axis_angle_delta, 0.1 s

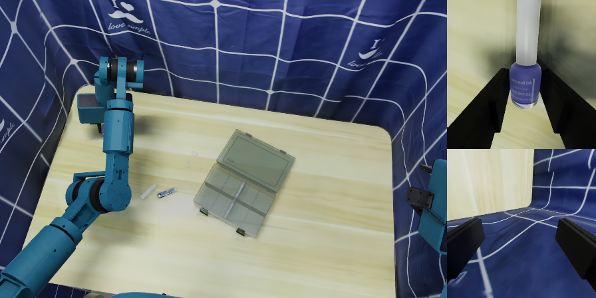R 377 -395 362, 56 0 -83, 83 -1 56, 72. L 557 383 27, -7 22 -97, 30 -93 -23, 29. Camera 70 -46 1138, 39 6 -92, 15 -99 0

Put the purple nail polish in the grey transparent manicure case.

left position: 0.0 0.0 0.5; rotation: 0.49 0.85 -0.21 0.1; gripper: 2.2
